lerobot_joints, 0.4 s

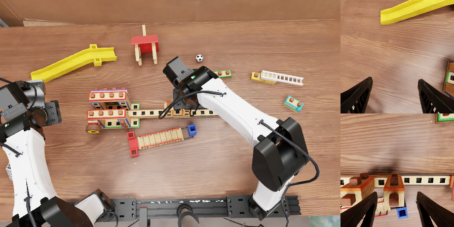R joints 37 109 89 -61 8 35, 339 -34 113, 23 -2 -97, 2 -100 3, 53. L joints 31 76 57 -36 0 22, 300 429 170, 49 29 -82, 22 -95 -21, 65. Camera 27 32 872, 34 0 -94, -2 -100 -1
{"right_j1.pos": 36.6, "right_j2.pos": 109.5, "right_j3.pos": 88.6, "right_j4.pos": -61.5, "right_j5.pos": 8.4, "right_j6.pos": 35.3, "right_grip.pos": 58, "left_j1.pos": 30.8, "left_j2.pos": 76.0, "left_j3.pos": 57.3, "left_j4.pos": -36.5, "left_j5.pos": -0.2, "left_j6.pos": 21.7, "left_grip.pos": 72}

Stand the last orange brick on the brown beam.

{"right_j1.pos": 37.0, "right_j2.pos": 108.5, "right_j3.pos": 89.5, "right_j4.pos": -62.1, "right_j5.pos": 8.3, "right_j6.pos": 35.4, "right_grip.pos": 59, "left_j1.pos": 30.8, "left_j2.pos": 76.0, "left_j3.pos": 57.3, "left_j4.pos": -36.4, "left_j5.pos": -0.2, "left_j6.pos": 21.7, "left_grip.pos": 73}
